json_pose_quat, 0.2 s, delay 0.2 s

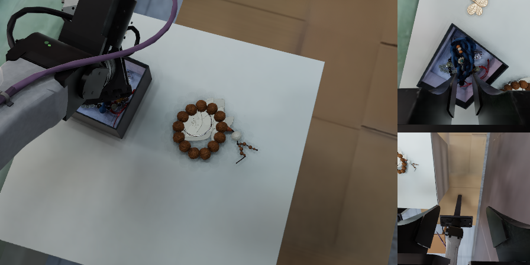R 272 -272 305, 47 1 -88, 2 -100 0, 87. L 355 205 58, 41 20 -89, 45 -89 1, 26. Camera 144 -1 755, 25 7 -97, 27 -96 0
{"right": {"position": [0.272, -0.272, 0.305], "rotation": [0.004, -0.971, -0.008, -0.241], "gripper": 0.087}, "left": {"position": [0.355, 0.205, 0.058], "rotation": [0.050, -0.946, -0.225, -0.226], "gripper": 0.026}}

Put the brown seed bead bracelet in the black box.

{"left": {"position": [0.354, 0.203, 0.049], "rotation": [0.052, -0.951, -0.216, -0.215], "gripper": 0.038}}
